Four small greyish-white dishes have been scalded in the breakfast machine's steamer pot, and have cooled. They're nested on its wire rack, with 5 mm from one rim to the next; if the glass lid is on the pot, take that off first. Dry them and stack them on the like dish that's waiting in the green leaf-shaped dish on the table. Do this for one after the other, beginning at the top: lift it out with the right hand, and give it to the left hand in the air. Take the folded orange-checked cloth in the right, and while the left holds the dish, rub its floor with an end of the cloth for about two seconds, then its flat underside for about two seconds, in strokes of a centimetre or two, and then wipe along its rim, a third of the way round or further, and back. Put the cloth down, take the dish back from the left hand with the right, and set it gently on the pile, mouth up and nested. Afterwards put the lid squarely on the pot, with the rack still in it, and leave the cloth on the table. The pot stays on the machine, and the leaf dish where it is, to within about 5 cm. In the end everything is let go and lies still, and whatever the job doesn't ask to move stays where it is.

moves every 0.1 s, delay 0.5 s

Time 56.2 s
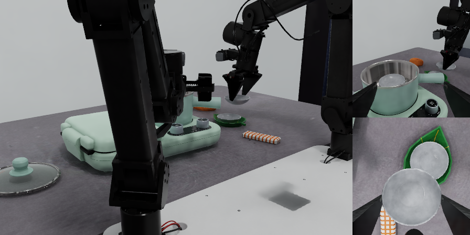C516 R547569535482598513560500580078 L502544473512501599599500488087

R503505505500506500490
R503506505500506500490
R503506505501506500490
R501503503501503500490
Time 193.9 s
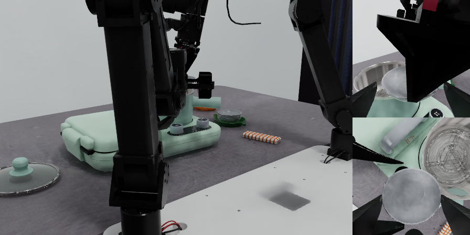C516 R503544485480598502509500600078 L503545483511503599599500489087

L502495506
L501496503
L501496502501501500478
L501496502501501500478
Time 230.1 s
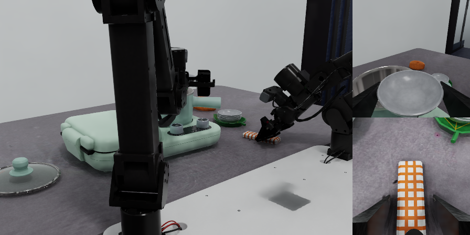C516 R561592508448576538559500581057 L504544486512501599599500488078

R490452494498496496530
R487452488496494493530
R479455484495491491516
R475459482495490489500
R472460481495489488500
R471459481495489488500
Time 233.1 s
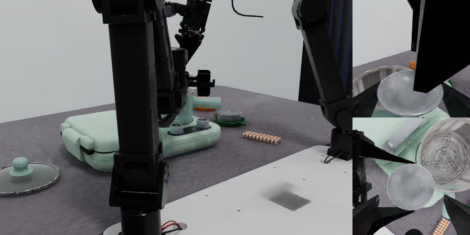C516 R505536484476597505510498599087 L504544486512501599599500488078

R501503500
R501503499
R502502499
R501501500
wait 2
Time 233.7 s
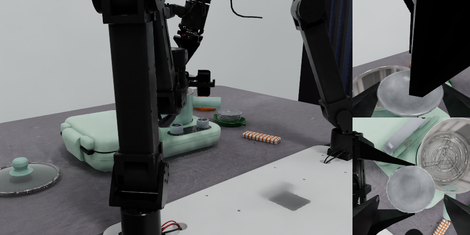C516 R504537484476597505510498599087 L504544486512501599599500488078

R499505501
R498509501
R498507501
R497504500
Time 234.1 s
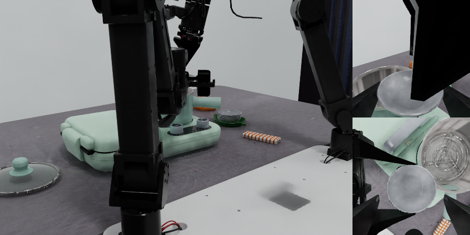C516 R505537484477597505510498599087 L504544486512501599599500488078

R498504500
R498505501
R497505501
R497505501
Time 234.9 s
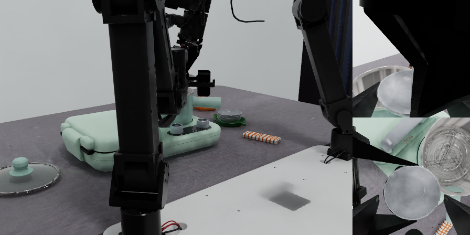C516 R504542484478598505510497599087 L504544486512501599599500488078

hold
hold
hold
hold
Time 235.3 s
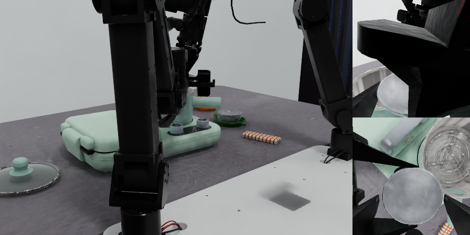C516 R504544484478597505510497599087 L504544486512501599599500488078

hold
hold
hold
R500500500500500499478
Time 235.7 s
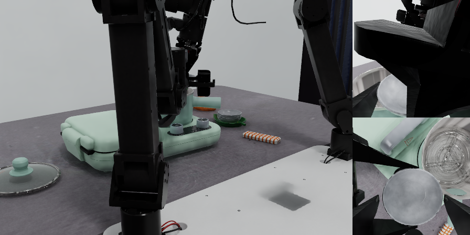C516 R504544484477597505510497599087 L504544486512501599599500488078

R500500500500500499478
R501500499500500499488
R500500499500500499488
R500500499500500499488
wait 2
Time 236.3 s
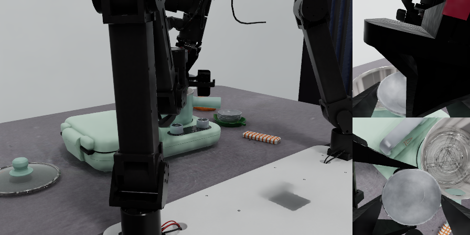C516 R504544485477597505510497599078 L504544486512501599599500488078

hold
hold
L500501500499500501514
L500501500499500501512
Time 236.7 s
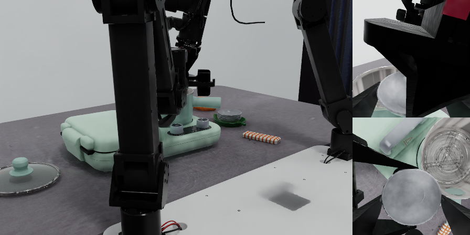C516 R504544485478597505510497599078 L504544486512501599599500488078

L500501500500500500508
hold
hold
hold
R504500512 L498500486
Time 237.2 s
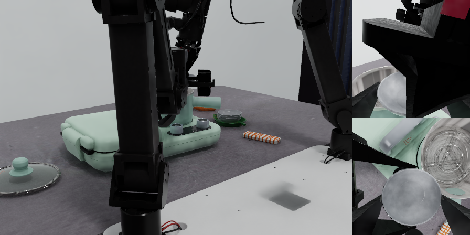C516 R504544484479598505510497599078 L504544486512501599599501488083

R508500524 L497500472
R514501533 L497500473
R517501533 L497502481
R518502532 L497503484
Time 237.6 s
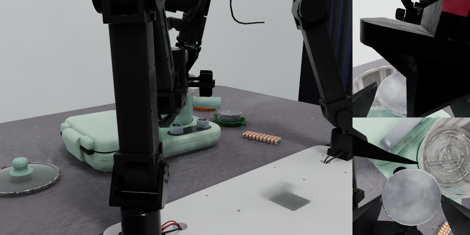C516 R504544484479598505510497599078 L504545486512501599599501488087

R520503530 L498502488
R522505528 L498502491
R523505527 L499503493
R513502516499498502490 L499502496
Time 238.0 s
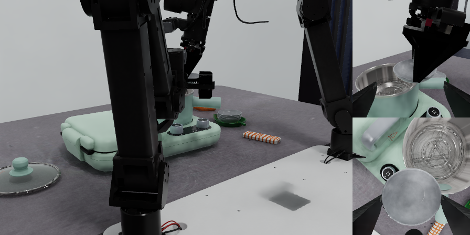C516 R508544494479598506512496599078 L503544478512500599599501488087

R513502517 L499502498
R518504521499497502490 L499502499
R524505528
R514503517
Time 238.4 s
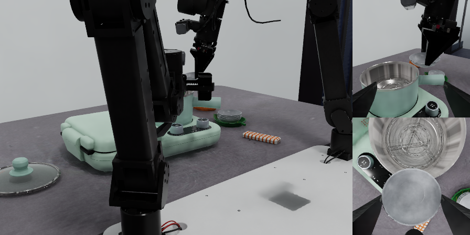C516 R516546506480598506512497599078 L502544473512500599599501488087

R513504515500499501490
R517506520499501501490
R524508528500503501490
R514505516
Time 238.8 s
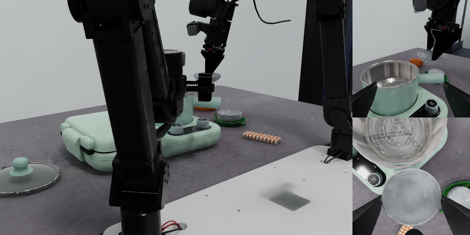C516 R524548514479598505512497599078 L502544473512500599599501488087

R512508514499505502490
R515513518499511502490
R515512519499512501490
R512512516500514501490
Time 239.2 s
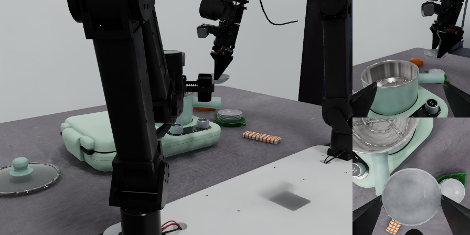C516 R531550523479598505514497599078 L502544472512500599599501488087

R512515516500517502490
R513518516500521501490
R511517516500522501490
R510515515500521502490
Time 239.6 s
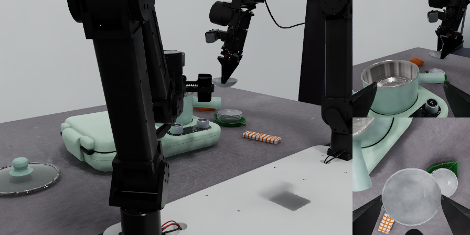C516 R537554530480598507524498597078 L502544472512500599599501488087

R509514513500519502490
R507511510500514501490
R505509508500511501490
R505508508500510501490
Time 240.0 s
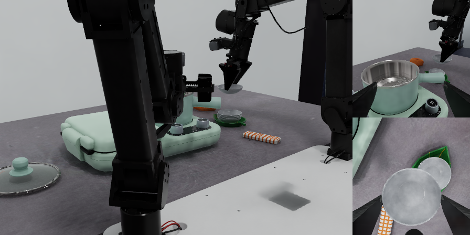C516 R542561535482598511545499589078 L502544472512500599599501488087

R505508507500509500490
R505507506500508500490
R505505505500507500490
R504505505501506500490
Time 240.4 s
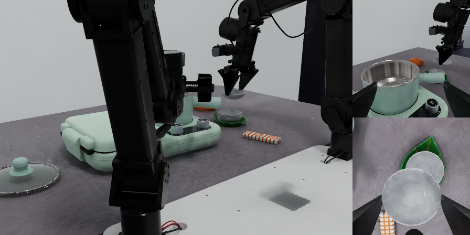C516 R544565539483598514562500578078 L502544472512500599599501488087

R504506505501506500490
R504505504500506500490
R503503503500504500490
R502501502
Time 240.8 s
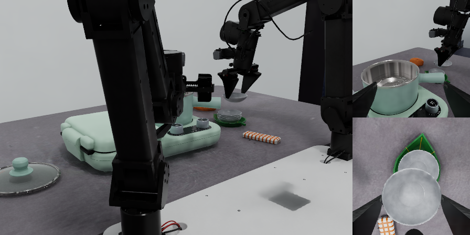C516 R546568541484598515570500571078 L502544472512500599599501488087

R501501501
hold
R502501501
hold
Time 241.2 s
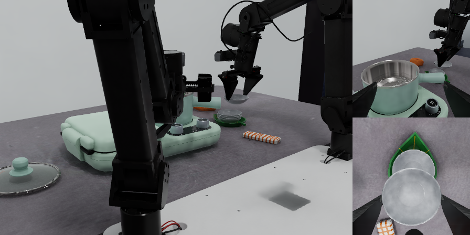C516 R547570542486598517575500566078 L502544472512500599599501488087

hold
hold
hold
R495506506
R491513512
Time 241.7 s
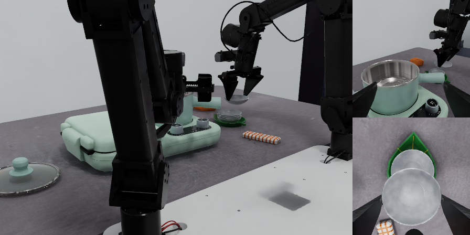C516 R547570542486598517576500565078 L502544472512500599599501488087

R493510510
R494509509502500501490
R493510509
R494510507
R497511504
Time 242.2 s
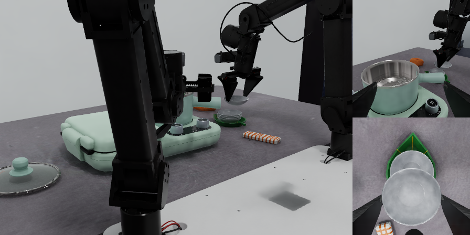C516 R547572544486598517576500565078 L502544472512500599599501488087

R498510503
R498510502
R498506502
R499506501
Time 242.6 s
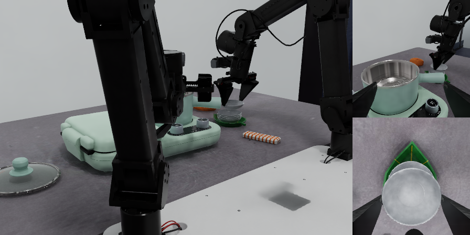C516 R544576547485597518576499565078 L502544472512500599599501488087

R499508500
R500508500
R500507500
R499506500
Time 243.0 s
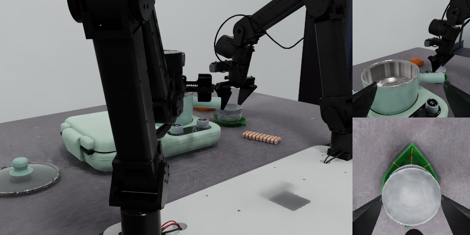C516 R543579548485597518576499565078 L502544472512500599599501488087

R499504501
R500502500
hold
hold
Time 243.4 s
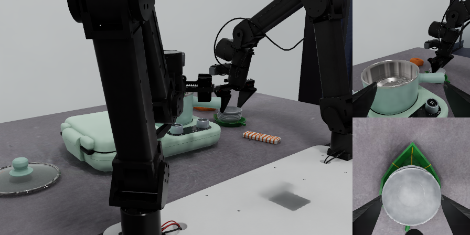C516 R543582548485597518576499565078 L502544472512500599599501488087

R500501500500500500514 L486502494495496498479
R500501500500500500511 L472504488490491496479
R500501500500500500508 L477506490490493497489
R500487500 L477511490488492497500
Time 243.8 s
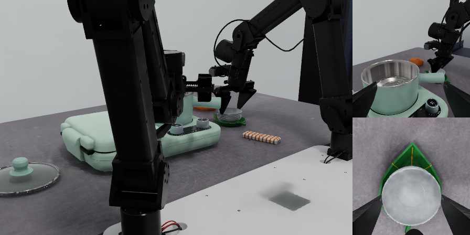C516 R543583548485597518576499565078 L502544472512500599599501488087

R500474499 L471508487488491496500
R500474499 L474503489490492496500
R505474492501499501500 L476504490490492496500
R508472484501498501500 L474503489490492495500
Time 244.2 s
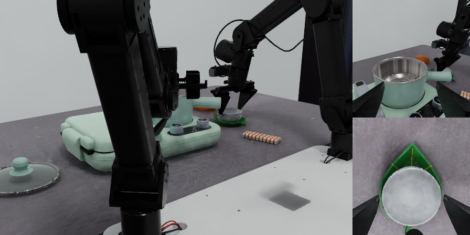C516 R543583548485597518576499565087 L496544470506506600600498494068

R508470483502498502500 L475502489491492495500
R511478477503497503500 L476502488490493495500
R514485470504496504500 L474502487490492496500
R513487470504496505500 L475501488491492496500
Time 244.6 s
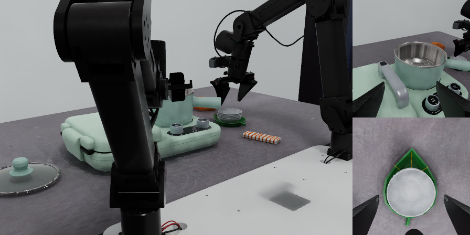C516 R543575548484597519576499565087 L486547465495520598600493507067

R511487472505496506500 L473501487490492495500
R511487471505496506500 L469500486489491495500
R508489477504496505500 L476500489491493496500
R507490480503497505500 L476502488490493496500
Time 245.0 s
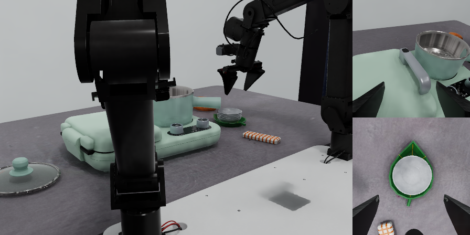C516 R548565541481595523575499566087 L475550460484534593597490520067

R508492478503497505500 L472501486490492495500
R506492482503497504500 L476499489492493497500
R505494485502497503500 L476500489491493497500
R505495485502498503500 L471500487489492496500
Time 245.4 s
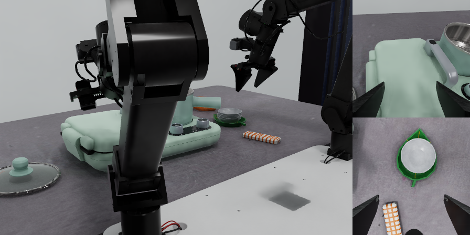C516 R553560531474592529572499569087 L463551455475548584593488535067

R504495487501498502500 L475499489491493497500
R503496490 L476501489491494497500
R503497492500499502500 L471501487490492496500
R502498493 L475499489492493497500
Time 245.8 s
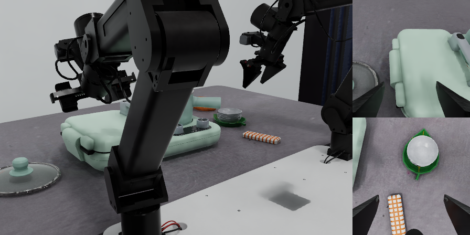C516 R556556524467589533570499572087 L453553449469560574587488547067

R500499496 L475501489492493497500
R500499498 L470504488490492497500
L472504489491492498500
R499499498 L475510492492494498500
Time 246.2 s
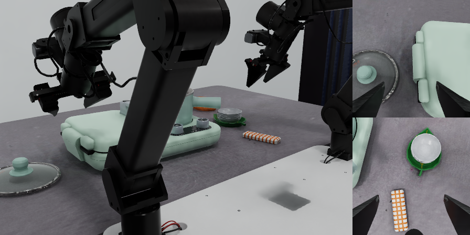C516 R558555520465587534568499573087 L443555444465572560581490558067

R499499498 L474517494493494498500
L474519495493494499500
L479518500496496501500
L484516505
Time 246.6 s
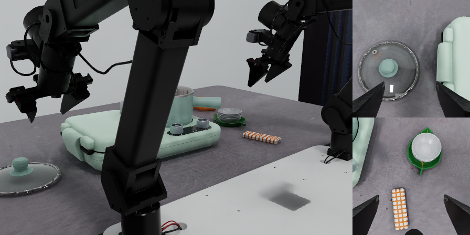C516 R558555519464587534568499573087 L432557439463581546573494568067

L488516505500500502500
L492512503
L494509503
L494508503
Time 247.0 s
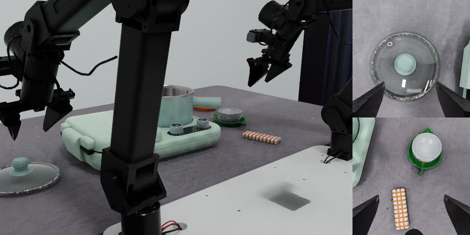C516 R558554519464587534568500573087 L424566436464587534567498574067

L495509503
L495507503
L496507502
L497506502
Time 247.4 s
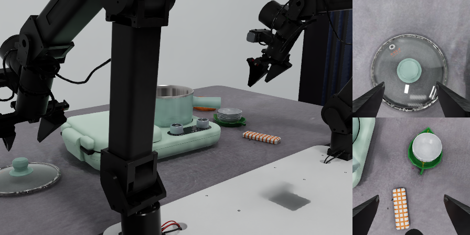C516 R558554519464587534568500573087 L421571438463587533566499575067

L496506502
L496506503
L497504502
L498501501
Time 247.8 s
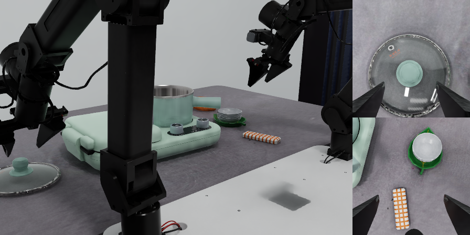C516 R558554519464587534568500573087 L420575438463587533566499575067

L498499501
hold
hold
hold
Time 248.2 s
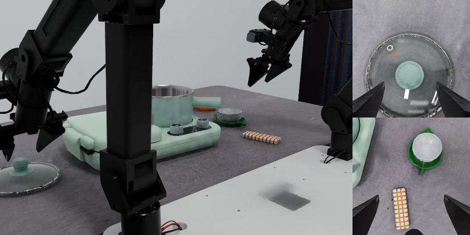C516 R558554519464587534568500573087 L419577439463587533566500575067

L497504502
L495507503
L495508504
L497505502
L497504502
L497505502
L497506502
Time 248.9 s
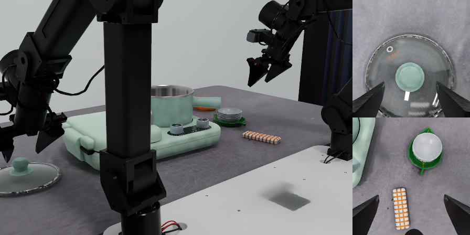C516 R558554519464587534568500573087 L419579439463587533566500575067

L497505502
L497505502
L498503501500499500460
L499501500500499500460
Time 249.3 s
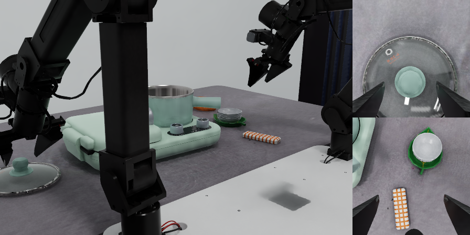C516 R558554519464587534568500573087 L417581440462586533566500575067

L500500500500499500468
L500500501500500500487
L500500500500500500489
L500500500500500500489
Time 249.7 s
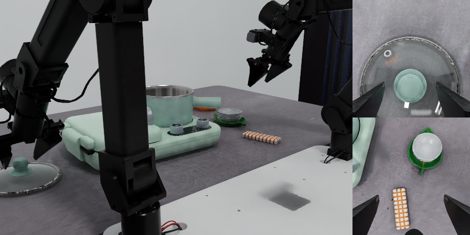C516 R558554519464587534568500573087 L416583441463587533566500575060

L500500500500500500489
hold
hold
hold
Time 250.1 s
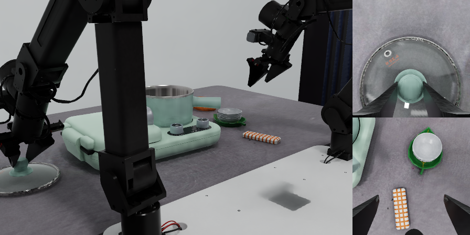C516 R558554519464587534568500573087 L416583441462587533566500575032

hold
L500486500
L500472500
L499453502
L498440505
L508440511502504501490
L519447518501508500490
L527451523501511499490
L529452526501512500490
L531455528501512500490
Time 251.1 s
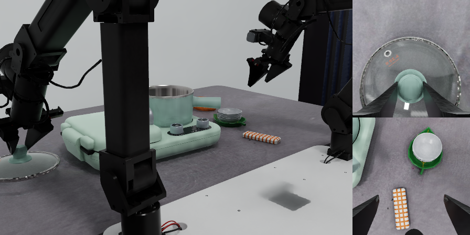C516 R558554519464587534568500573087 L417572441463587532566500575032

L533460531501513500490
L532474529501512500490
L530485526501510500490
L527490525501509500490
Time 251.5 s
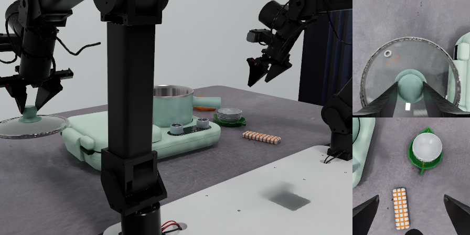C516 R558554519464587534568500573087 L423553448467587536574500568032

L515491517502506501490
L516491518502506501490
L521492523502508501490
L528492529503510500490
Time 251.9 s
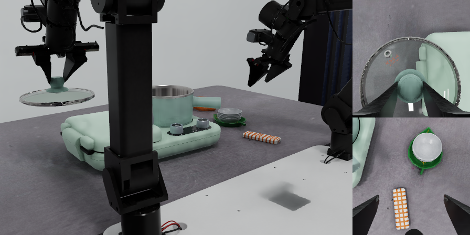C516 R558554519464587534568500573087 L436541459474587541584500554032

L518493519503506500490
L517492519503506500490
L521492524503508501490
L528492529503510500490
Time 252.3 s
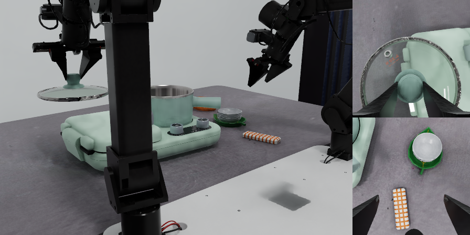C516 R558554519464587534568500573087 L443541466477588542589501546032

L518493520503506500490
L517492519503506500490
L521492523503508500490
L529492529503510500490
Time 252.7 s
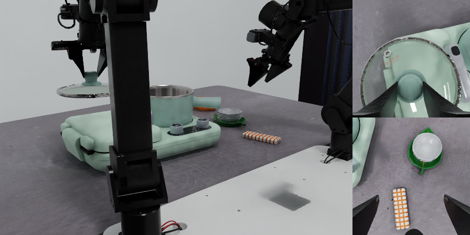C516 R558554519464587534568500573087 L452541473482588544593501536032

L520493519502507500490
L519494518502506500490
L521494522502507500490
L527495529503509500490
